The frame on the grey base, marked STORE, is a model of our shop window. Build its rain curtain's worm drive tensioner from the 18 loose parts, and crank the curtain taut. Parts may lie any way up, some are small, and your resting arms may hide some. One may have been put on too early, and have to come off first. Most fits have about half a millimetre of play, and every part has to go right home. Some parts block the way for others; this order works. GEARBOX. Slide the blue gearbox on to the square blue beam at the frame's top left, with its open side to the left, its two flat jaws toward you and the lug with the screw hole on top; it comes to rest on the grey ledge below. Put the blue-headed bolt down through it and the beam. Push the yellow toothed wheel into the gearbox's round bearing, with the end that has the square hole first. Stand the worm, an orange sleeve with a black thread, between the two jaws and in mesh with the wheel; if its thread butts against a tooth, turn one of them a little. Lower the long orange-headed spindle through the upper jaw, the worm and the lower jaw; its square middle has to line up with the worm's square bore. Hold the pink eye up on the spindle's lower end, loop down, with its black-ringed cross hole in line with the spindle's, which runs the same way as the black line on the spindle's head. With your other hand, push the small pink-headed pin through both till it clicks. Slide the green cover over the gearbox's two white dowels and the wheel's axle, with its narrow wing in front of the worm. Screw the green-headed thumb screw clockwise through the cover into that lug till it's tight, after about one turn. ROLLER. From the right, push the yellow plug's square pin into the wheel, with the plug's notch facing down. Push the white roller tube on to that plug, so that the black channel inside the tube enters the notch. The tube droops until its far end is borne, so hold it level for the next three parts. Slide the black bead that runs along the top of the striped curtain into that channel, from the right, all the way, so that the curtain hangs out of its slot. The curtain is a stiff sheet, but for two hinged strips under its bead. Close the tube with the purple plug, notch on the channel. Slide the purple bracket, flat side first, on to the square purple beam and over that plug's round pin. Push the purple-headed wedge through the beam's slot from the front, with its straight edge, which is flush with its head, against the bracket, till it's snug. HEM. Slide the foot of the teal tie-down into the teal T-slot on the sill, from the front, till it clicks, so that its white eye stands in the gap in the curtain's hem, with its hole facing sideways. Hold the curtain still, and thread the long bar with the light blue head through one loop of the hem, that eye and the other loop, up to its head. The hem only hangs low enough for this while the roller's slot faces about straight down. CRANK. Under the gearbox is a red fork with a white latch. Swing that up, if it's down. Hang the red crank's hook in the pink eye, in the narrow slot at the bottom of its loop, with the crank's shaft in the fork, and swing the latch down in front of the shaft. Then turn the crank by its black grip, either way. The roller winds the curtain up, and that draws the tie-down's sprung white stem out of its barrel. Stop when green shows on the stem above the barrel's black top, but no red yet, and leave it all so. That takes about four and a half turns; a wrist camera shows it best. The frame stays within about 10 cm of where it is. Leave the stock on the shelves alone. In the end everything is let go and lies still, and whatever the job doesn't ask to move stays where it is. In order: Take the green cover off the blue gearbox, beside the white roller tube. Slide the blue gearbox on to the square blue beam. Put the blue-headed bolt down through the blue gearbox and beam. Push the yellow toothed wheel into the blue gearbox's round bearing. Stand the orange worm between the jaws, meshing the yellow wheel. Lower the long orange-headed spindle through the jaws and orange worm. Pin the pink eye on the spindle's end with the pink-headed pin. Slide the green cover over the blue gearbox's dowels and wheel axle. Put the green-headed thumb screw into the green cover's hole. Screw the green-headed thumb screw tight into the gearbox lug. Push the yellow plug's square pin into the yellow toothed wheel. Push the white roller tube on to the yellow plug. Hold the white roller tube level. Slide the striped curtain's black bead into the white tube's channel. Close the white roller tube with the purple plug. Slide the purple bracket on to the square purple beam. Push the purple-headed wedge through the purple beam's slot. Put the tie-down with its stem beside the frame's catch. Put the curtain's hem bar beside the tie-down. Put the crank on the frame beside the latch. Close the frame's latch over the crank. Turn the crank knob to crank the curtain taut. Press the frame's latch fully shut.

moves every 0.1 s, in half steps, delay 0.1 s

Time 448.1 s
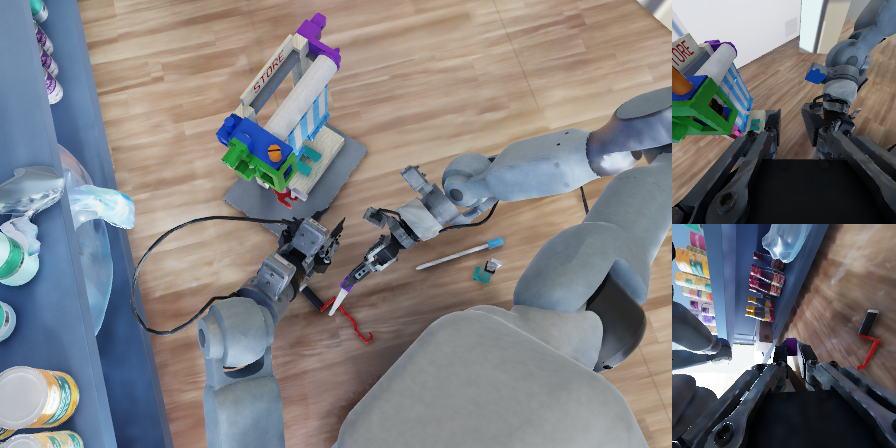C574 R503800305426533442507590543014e617706339 L501763335548550572582502443030e471759198

L460436592503502480500
L455436592504502477500e476480603
L445440590505502473500
L439442590508504471500
